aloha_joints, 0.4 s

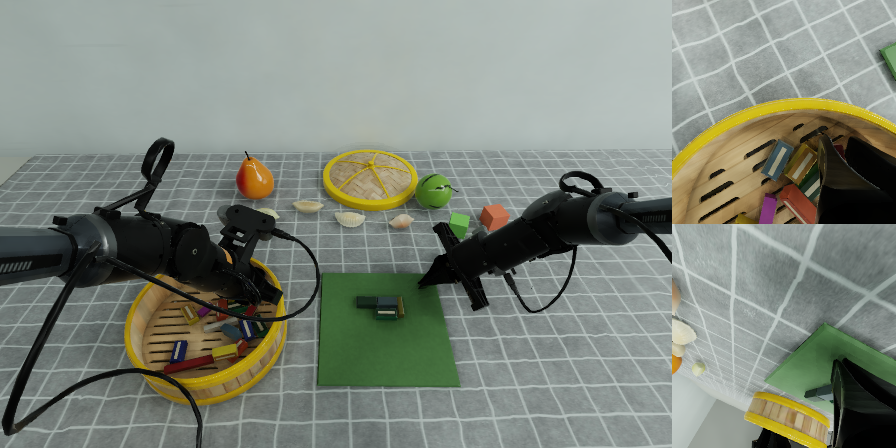R joints 6 117 -66 53 46 33, 381 -130 19, 10 60 -79, -89 -30 -34, 0. L joints -22 96 -52 -5 22 8, 352 150 46, 39 -19 -90, -45 -89 -1, 17. Camera 4 27 507, 73 -1 -68, -1 -100 0
[-0.384, 1.679, -0.900, -0.082, 0.379, 0.142, 0.17, 0.097, 2.038, -1.151, 0.918, 0.806, 0.578, 0.00]

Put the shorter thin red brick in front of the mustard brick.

[-0.391, 1.718, -0.900, -0.089, 0.349, 0.146, 0.17, 0.097, 2.038, -1.151, 0.918, 0.806, 0.578, 0.00]
